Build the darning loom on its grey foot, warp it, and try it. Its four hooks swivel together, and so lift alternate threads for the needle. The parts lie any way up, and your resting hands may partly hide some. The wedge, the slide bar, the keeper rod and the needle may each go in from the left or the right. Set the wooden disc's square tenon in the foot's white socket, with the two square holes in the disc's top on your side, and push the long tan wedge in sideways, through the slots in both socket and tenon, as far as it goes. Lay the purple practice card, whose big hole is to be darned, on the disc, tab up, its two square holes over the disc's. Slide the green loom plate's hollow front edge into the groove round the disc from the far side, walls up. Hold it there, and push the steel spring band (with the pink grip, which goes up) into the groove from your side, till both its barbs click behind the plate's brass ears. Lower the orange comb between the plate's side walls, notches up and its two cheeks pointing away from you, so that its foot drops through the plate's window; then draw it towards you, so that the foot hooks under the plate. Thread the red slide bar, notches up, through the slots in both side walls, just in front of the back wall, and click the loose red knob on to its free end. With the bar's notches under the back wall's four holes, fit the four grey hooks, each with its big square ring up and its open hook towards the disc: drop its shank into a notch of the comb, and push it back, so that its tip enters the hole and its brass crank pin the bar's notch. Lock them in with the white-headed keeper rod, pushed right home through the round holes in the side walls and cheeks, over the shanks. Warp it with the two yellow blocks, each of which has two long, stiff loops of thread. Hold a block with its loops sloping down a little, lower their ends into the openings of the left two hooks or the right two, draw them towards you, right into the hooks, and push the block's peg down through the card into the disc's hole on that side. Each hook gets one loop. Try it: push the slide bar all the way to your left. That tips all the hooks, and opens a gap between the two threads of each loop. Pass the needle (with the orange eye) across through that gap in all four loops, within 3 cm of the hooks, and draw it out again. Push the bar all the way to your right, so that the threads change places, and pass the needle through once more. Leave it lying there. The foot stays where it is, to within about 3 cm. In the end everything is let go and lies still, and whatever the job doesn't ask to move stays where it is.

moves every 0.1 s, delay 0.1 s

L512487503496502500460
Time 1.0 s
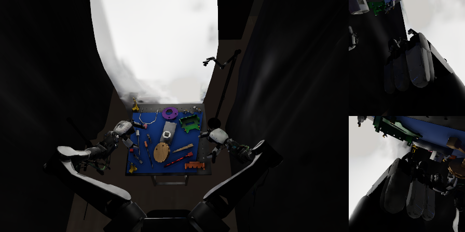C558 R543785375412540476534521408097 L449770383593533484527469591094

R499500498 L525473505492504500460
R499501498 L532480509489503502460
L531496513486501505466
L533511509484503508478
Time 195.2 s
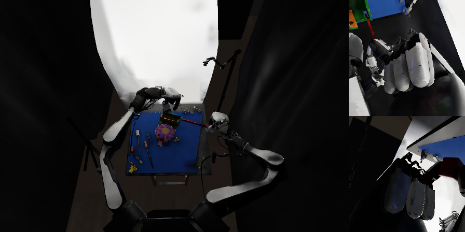C558 R550780404420555524467493406018 L496760420541568439581503558015

hold
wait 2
R498499501
R496499501
R494499501
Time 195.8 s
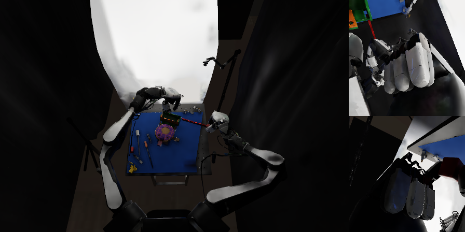C558 R550780405421556524467494406018 L496760420541568439581503558015

R493500501
R493500501
R494501500
R493500501
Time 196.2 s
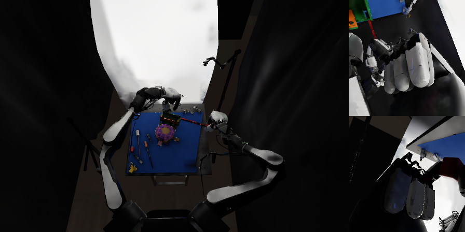C558 R548780405421556524467494406018 L496760420541568439581503558015

R493500502
R492500502
R492500501
R495500500
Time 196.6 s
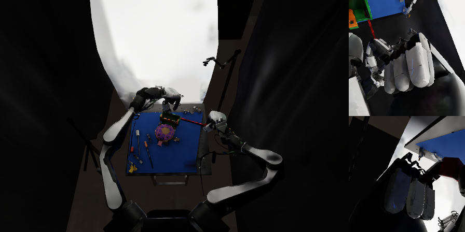C558 R546780406420555524467493406018 L496760420541568439581503558015

R498500500
hold
hold
R497502502501499501490
R496503504
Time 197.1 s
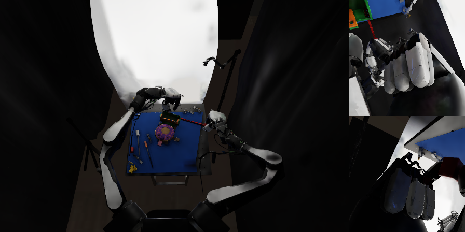C558 R545780406420555524467494406018 L496760420541568439581503558015

R496504503500499501490
R496503501
R496502501
R496501501
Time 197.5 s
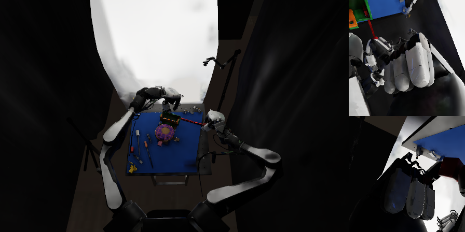C558 R544781407419554524468494405018 L496760420541568439581503558015

R497500500
hold
hold
hold
